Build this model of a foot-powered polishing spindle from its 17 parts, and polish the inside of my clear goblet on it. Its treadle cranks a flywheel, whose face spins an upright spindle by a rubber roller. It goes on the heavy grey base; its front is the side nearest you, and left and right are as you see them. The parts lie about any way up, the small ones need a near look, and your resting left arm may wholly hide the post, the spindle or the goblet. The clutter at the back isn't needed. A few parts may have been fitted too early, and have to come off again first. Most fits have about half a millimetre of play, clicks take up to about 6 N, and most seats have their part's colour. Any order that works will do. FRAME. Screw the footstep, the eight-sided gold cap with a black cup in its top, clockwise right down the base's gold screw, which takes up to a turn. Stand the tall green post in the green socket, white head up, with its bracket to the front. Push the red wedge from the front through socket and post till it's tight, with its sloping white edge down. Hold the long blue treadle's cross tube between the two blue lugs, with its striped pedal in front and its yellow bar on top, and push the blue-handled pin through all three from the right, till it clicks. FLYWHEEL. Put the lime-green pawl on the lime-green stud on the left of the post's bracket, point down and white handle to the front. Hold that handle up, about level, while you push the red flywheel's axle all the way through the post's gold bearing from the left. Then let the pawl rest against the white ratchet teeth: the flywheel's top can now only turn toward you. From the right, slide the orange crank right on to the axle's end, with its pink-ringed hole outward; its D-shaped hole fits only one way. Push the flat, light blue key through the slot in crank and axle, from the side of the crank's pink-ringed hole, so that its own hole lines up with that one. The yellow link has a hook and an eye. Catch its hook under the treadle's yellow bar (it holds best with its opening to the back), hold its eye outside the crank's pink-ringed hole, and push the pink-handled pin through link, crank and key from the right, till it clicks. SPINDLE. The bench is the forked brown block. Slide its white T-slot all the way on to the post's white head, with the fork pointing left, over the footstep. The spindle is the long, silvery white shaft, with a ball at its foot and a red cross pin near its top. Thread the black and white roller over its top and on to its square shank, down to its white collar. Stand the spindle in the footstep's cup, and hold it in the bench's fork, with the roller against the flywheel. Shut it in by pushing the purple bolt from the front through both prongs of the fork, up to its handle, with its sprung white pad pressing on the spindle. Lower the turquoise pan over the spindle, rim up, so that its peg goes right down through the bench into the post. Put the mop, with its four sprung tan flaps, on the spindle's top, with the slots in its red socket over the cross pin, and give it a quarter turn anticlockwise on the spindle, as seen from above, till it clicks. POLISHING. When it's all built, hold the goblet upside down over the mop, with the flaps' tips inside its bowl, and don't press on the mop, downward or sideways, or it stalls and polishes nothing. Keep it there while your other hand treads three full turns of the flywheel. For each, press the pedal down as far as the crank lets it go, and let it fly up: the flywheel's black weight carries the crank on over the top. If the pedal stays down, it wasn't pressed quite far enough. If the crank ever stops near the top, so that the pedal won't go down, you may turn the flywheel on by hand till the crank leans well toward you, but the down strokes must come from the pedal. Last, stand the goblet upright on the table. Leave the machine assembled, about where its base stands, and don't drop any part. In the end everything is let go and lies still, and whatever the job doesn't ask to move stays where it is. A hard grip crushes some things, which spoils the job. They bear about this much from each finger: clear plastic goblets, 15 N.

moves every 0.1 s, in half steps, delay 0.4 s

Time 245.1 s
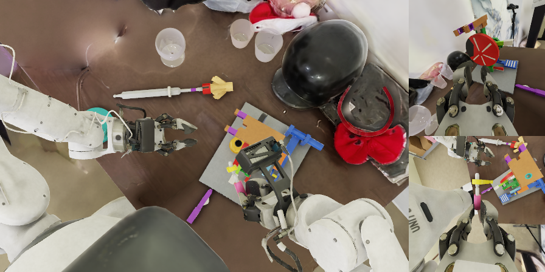C580 R517721264449582527582537544012e574669172 L496772300600497501502532405017e382714313

R543508500522486471490
R543514500522486471490
R540526500521486470490
R540532502521488470490
R534544501520488472490
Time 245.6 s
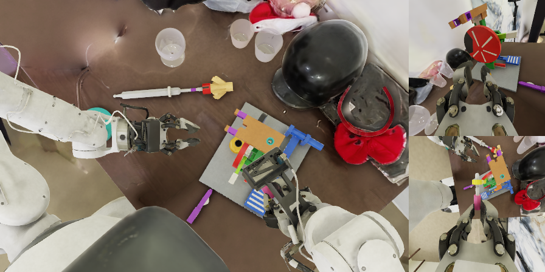C580 R529720264468587537581506558012e573669166 L497775300600499502502534406017e383715313

R533554500520488472490
R528564498517488475490
R522570500516490477490
R513554498512494485490
R508556497510494486490
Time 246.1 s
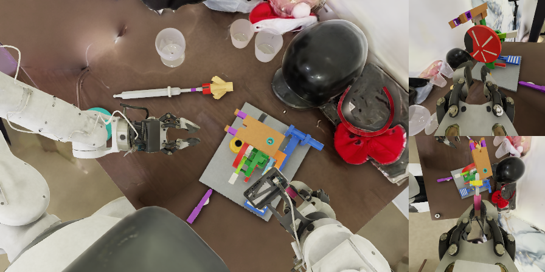C580 R541728265488585552571470564012e574674158 L497775301600499502502534406017e383715313

R514562503514492481490
R511572498511492483490
R509572499509496484490
R507574500509496484490
R504578499509494484490
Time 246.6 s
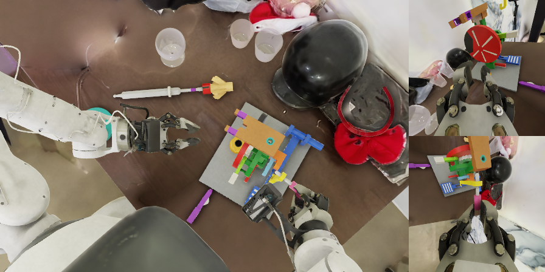C580 R547742266500577564557447563012e576683154 L497775301600499502502534406017e383715313

R501556497505496489490
R501558497503496491490
R505564504508496487490
R504578499507498488490
R501558497502498492490
